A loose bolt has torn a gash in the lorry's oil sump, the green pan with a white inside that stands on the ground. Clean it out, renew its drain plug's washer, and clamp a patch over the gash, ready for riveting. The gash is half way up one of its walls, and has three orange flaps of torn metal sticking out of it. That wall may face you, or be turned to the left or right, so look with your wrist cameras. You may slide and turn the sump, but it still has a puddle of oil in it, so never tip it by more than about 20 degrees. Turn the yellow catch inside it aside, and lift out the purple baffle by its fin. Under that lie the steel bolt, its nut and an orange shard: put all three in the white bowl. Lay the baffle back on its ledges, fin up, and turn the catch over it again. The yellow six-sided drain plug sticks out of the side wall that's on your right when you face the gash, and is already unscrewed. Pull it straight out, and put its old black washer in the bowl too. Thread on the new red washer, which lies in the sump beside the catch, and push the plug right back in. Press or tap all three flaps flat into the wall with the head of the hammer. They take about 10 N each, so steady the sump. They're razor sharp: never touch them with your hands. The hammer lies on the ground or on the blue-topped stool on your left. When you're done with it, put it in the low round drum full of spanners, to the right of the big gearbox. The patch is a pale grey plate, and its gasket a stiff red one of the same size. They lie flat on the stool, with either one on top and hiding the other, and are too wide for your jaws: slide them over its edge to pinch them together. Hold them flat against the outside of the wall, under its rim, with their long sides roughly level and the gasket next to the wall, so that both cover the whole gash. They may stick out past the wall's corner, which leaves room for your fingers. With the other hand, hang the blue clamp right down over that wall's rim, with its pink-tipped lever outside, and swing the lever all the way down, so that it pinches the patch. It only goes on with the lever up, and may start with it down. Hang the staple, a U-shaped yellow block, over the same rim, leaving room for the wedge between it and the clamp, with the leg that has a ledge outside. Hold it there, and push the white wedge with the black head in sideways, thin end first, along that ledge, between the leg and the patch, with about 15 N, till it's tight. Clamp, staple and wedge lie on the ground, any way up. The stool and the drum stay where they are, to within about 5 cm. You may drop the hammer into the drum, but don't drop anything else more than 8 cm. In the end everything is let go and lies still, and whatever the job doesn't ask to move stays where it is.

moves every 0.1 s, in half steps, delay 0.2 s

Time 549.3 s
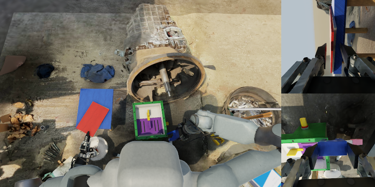C568 R547833317470595495511498401052e632707283 L414842325519500598500600500027e374756236

L498498508
L501498507
L503498504
hold
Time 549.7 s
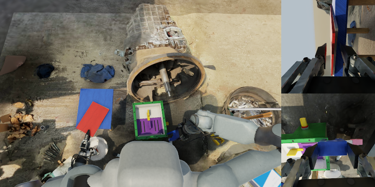C568 R547833317470595495511498401052e632707283 L414841327518500598500600500027e374757235

hold
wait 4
L499500502502500501473
L499500502500500500473
L497500501499500502483
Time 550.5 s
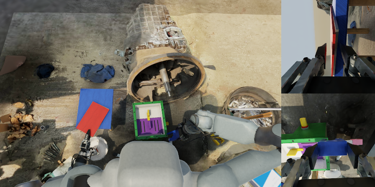C568 R547833317470595495511498401052e632707283 L414841327518500598501600500012e374757235

L497500501500500500493
L498500499500500500493
L498500499500500500493
hold
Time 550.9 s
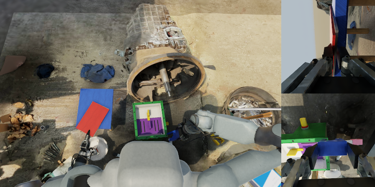C568 R547833317470595495511498401052e632707283 L414841327518500598500600500008e373754235

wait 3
L497454496503504499493
L495408496505506498493
L489402490514516494493
L490418484522524486493e488468488
L475440479521524488493e499488479
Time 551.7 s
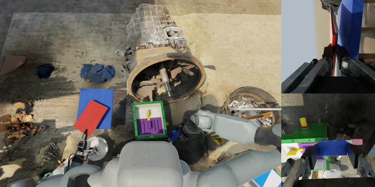C568 R547833317470595495511498401052e632707283 L413825325527491596505600507008e369748235

L466446479522522491493
L470450479520524490493
L470450479519526489493
L473460469509522486493
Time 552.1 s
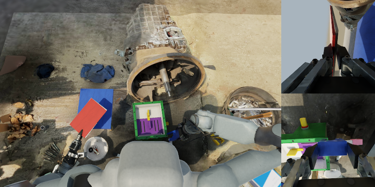C568 R547833317470595495511498401052e632707283 L410814321543476587517597519008e371747229

L474470466498520486493e566538401
L492486470490516489493
L494498480488506492493
L515504478486510493493
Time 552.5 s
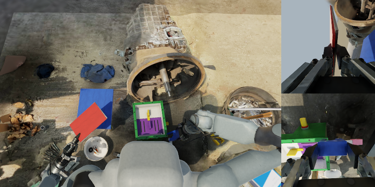C568 R547833317470595495511498401052e632707283 L408809314554471579530594514008e379752213

L516504481487510494493
L518506482487508494493
L519510483485506495493
L523514480483506494493
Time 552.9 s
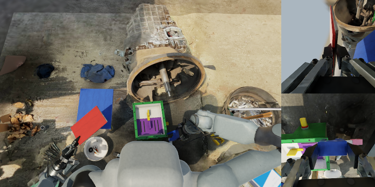C568 R547833317470595495511498401052e632707283 L410810311558476578534594504008e378749211

L522512482485506495493
L521512484484506497493e480470515
L521514484484506497493e476468517
L525516481482508496493
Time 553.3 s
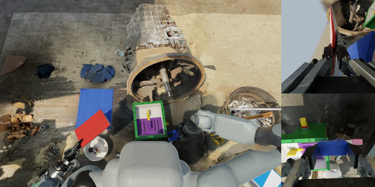C568 R547833317470595495511498401052e632707283 L414813307560483578537592491008e376744211

L525516481482506496493
L515508487490504497493
L514508489490502497493
L518514486486504498493e482476523
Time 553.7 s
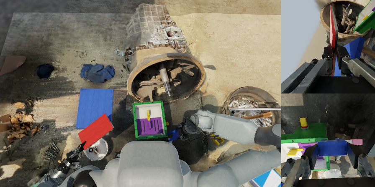C568 R547833317470595495511498401052e632707283 L418816304563491577538590480008e372739214

L524516483482506496493e478472527
L526516483481506498493
L518508486488502497493
L517508488490504497493
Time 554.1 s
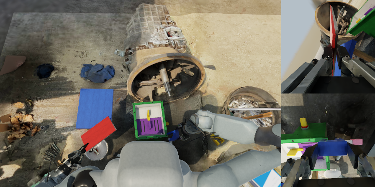C568 R547833317470595495511498401052e632707283 L421820302565499576539587468008e369735217

L519516487486504498493e485482526
L521516484482504496493e481478535
L527516482482506496493
L519508489490504497493
